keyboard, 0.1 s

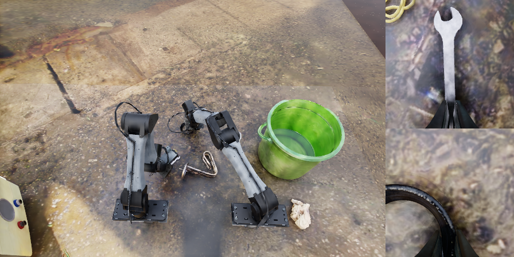R -10 1026 674, -5 94 33, 99 1 13, 13. L -146 1028 425, 27 90 33, 76 1 -65, 8. Camera 1042, -1 84 54, 100 1 0

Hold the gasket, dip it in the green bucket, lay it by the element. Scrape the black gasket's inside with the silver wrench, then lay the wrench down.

R> r7 s1 i1 x13 L> a1 r11 s2 k1 x8
